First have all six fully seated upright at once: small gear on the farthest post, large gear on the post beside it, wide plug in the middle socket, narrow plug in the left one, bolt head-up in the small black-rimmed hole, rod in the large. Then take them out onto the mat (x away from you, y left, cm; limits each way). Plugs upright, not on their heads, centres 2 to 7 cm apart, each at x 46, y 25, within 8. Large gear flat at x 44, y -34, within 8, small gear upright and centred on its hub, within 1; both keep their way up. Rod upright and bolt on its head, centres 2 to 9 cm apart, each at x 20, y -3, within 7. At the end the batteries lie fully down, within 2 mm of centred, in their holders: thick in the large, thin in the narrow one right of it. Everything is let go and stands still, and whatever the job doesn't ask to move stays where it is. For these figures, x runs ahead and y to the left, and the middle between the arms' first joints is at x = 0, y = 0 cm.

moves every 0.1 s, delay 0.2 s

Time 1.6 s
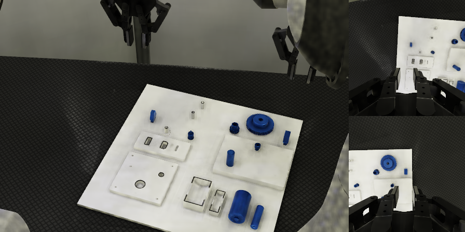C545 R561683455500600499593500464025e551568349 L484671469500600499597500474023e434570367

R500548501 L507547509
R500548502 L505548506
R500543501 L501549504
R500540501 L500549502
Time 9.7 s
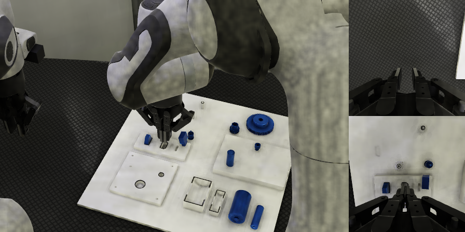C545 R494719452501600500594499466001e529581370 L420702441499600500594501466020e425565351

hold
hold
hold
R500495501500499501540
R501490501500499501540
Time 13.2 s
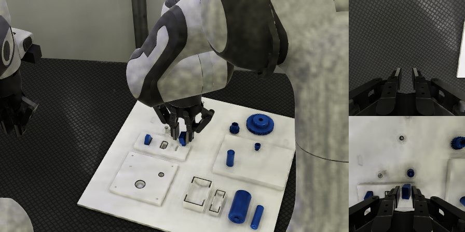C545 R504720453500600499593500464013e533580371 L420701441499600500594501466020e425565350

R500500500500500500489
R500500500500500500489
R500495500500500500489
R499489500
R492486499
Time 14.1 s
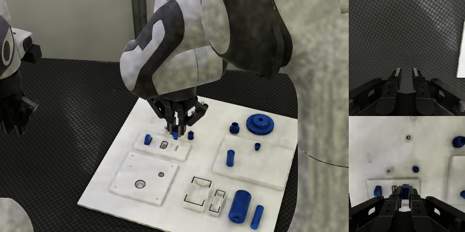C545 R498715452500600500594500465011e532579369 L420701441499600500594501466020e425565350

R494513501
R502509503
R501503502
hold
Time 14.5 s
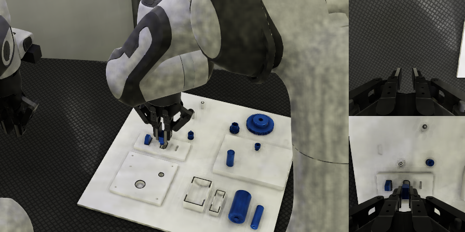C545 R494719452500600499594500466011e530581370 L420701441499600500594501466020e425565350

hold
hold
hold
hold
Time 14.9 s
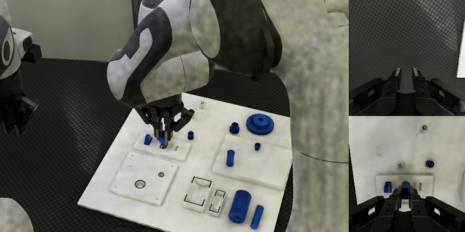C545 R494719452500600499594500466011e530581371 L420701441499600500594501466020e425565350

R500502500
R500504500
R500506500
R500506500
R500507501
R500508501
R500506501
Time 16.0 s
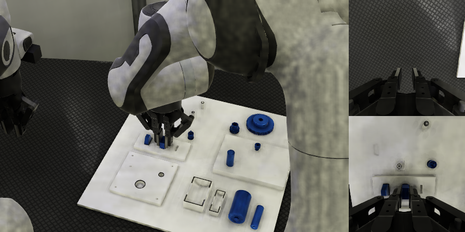C545 R494722452500600499594500466011e529583372 L420701441499600500594501466020e425565350

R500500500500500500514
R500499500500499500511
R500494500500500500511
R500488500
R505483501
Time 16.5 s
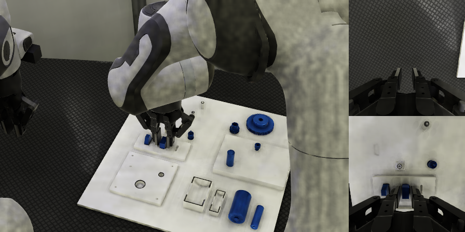C545 R494722452500600500594500466023e529582372 L420701441499600500594501466020e425565350

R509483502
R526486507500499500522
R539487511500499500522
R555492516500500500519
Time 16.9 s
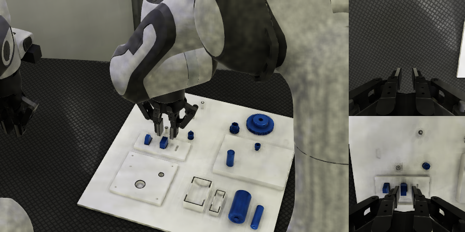C545 R498715454500600500594500466026e533580369 L420701441499600500594501466020e425565350

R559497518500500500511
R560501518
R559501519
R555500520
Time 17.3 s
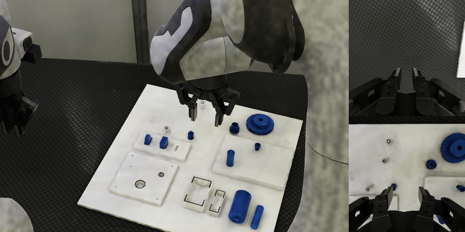C545 R523713461501600500594499466045e540579370 L420701441499600500594501466020e425565350

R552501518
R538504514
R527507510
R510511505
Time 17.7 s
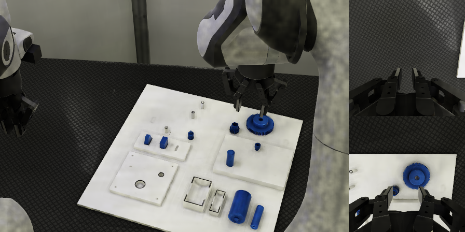C545 R545713468501600500594499466045e546581373 L420701441499600500594501466020e425565350

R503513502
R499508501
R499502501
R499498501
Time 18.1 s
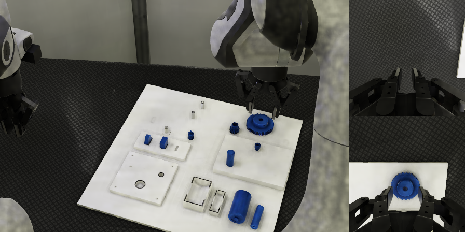C545 R548718469501600500594499466045e547583376 L420701441499600500594501466020e425565350

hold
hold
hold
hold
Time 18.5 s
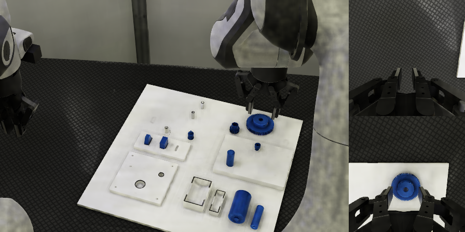C545 R548717469500600500594500466045e547583377 L420701441499600500594501466020e425565350

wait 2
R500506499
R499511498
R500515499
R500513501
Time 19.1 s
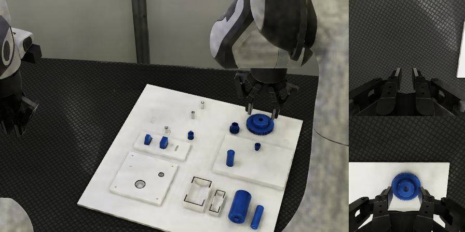C545 R548719469500600499594500466045e547583377 L420701441499600500594501466020e425565350

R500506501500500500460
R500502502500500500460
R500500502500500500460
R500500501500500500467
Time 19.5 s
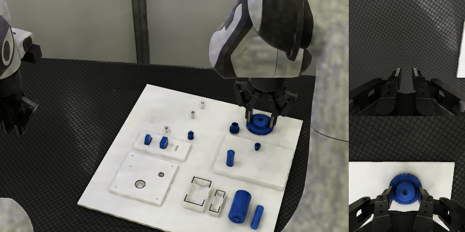C545 R548723469500600500594500466033e547585379 L420701441499600500594501466020e425565350

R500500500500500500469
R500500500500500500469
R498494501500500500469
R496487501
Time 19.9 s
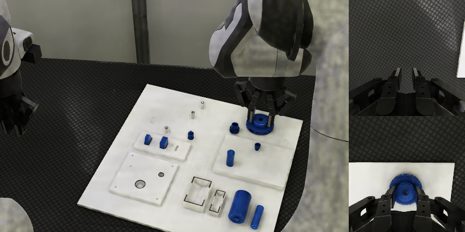C545 R548723469500600500594500466031e547585378 L420701441499600500594501466020e425565350

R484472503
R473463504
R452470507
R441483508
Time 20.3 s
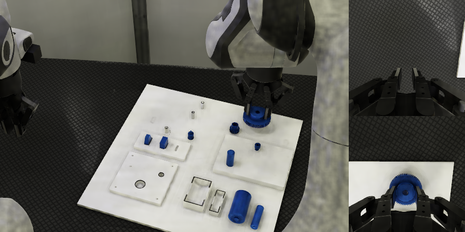C545 R542713470500600500594500467031e545583376 L420701441499600500594501466020e425565350

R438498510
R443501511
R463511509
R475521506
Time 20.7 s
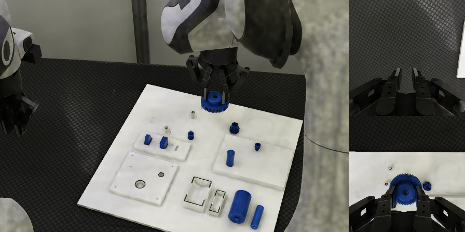C545 R516709473500600500594500467031e539583376 L420701441499600500594501466020e425565350

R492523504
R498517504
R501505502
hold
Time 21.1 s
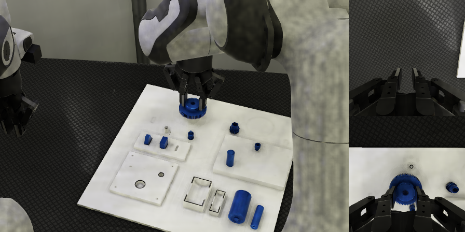C545 R510717475500600499594500467031e535588380 L420701441499600500594501466020e425565350

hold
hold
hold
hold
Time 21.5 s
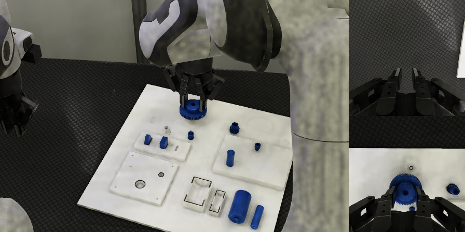C545 R510717475500600499594499466031e535588381 L420701441499600500594501466020e425565350

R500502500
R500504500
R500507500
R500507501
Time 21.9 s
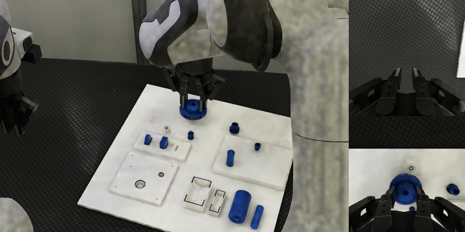C545 R510717475500600500594500466031e535588381 L420701441499600500594501466020e425565350

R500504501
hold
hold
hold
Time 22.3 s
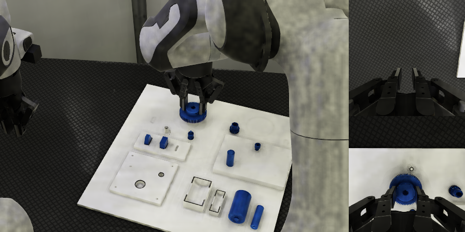C545 R510719475500600500594500466031e535590382 L420701441499600500594501466020e425565350

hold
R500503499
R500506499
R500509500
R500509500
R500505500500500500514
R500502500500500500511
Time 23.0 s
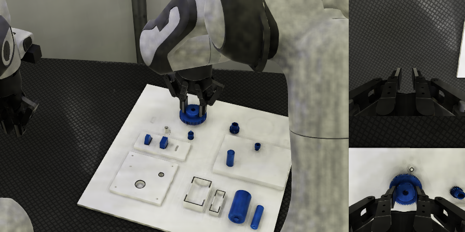C545 R510722475500600500594499466031e535590383 L420701441499600500594501466020e425565350

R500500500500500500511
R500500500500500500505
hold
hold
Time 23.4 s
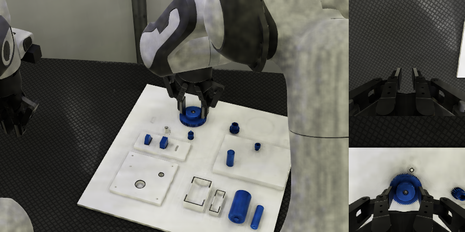C545 R510722475500600500594499466042e535591383 L420701441499600500594501466020e425565350

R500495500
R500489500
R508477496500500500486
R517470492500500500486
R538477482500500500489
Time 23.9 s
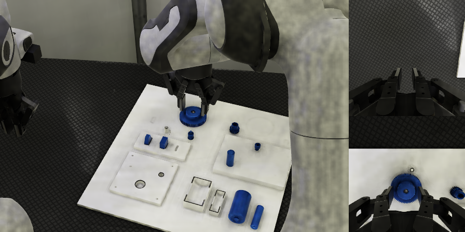C545 R511718475500600500594500466039e536588380 L420701441499600500594501466020e425565350

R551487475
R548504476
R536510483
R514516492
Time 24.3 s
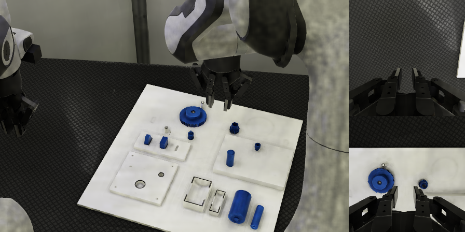C545 R530711467501600500594499466028e542581374 L420701441499600500594501466020e425565350

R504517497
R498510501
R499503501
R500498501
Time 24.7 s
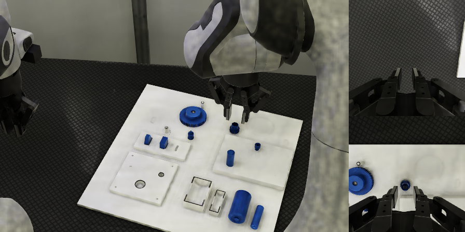C545 R533718464501600500594499466028e544581374 L420701441499600500594501466020e425565350

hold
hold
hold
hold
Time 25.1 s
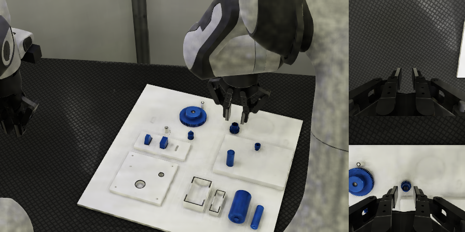C545 R533717465501600500594499466028e544581374 L420701441499600500594501466020e425565350

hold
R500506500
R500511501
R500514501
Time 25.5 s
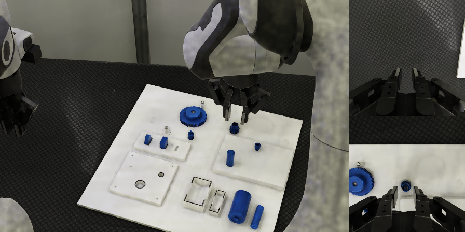C545 R533718465500600500594500466028e544582375 L420701441499600500594501466020e425565350

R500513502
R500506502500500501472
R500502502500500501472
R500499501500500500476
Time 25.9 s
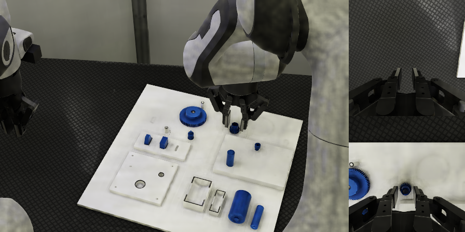C545 R533723465500600500594500466024e543583377 L420701441499600500594501466020e425565350

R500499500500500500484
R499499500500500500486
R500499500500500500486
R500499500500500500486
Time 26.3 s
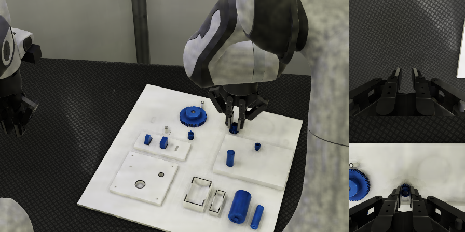C545 R533723465500600500594500466014e543583377 L420701441499600500594501466020e425565350

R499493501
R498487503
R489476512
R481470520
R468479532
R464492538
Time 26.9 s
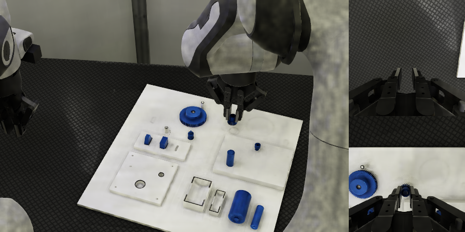C545 R529714469499600500594501466014e542584377 L420701441499600500594501466020e425565350

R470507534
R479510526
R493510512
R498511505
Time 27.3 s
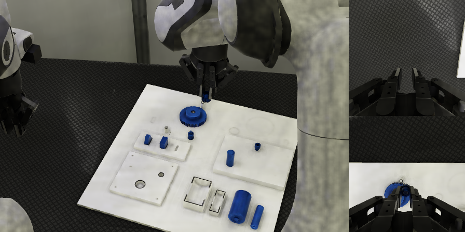C545 R516714482499600500594501466014e539589382 L420701441499600500594501466020e425565350

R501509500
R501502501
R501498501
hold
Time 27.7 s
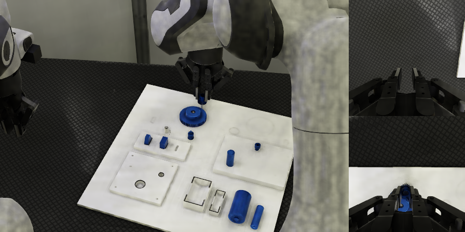C545 R516717483499600499594500466014e538592385 L420701441499600500594501466020e425565350

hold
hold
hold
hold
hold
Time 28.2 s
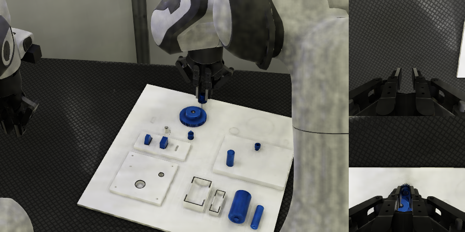C545 R516717483500600500594500466014e538592385 L420701441499600500594501466020e425565350

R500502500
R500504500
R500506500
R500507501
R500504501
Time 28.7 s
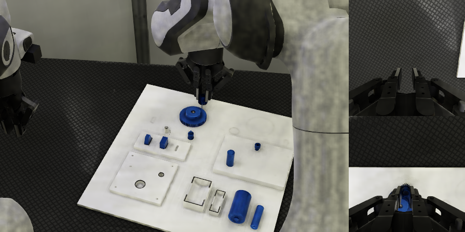C545 R516718483500600499594500466014e538593385 L420701441499600500594501466020e425565350

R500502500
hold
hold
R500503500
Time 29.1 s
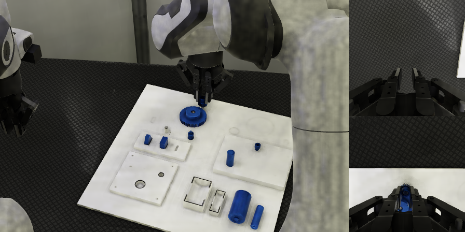C545 R516720483500600500594500466014e538594386 L420701441499600500594501466020e425565350

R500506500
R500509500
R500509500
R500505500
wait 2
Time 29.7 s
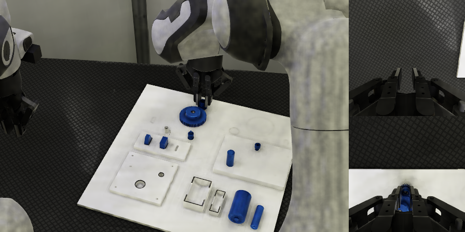C545 R516722483500600500594500466014e538595387 L420701441499600500594501466020e425565350

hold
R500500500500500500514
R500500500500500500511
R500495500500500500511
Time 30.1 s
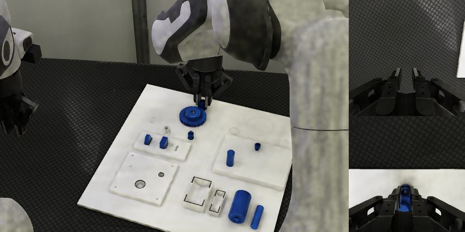C545 R516722483500600500594500466014e538595387 L420701441499600500594501466020e425565350

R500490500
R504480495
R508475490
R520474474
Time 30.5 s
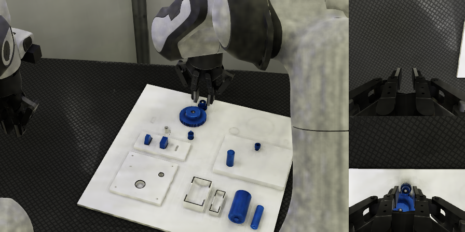C545 R516719483500600500594500466025e539592384 L420701441499600500594501466020e425565350

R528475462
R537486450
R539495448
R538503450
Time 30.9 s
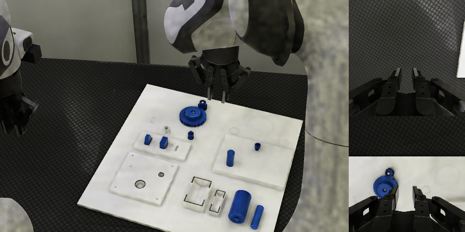C545 R527708470500600499594499466025e543581374 L420701441499600500594501466020e425565350

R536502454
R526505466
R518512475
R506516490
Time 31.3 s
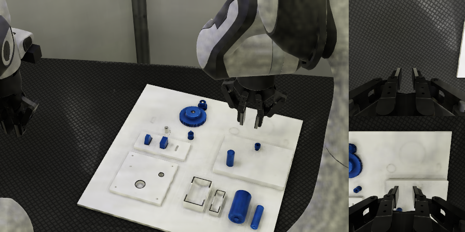C545 R542710450500600499594499466025e547574363 L420701441499600500594501466020e425565350

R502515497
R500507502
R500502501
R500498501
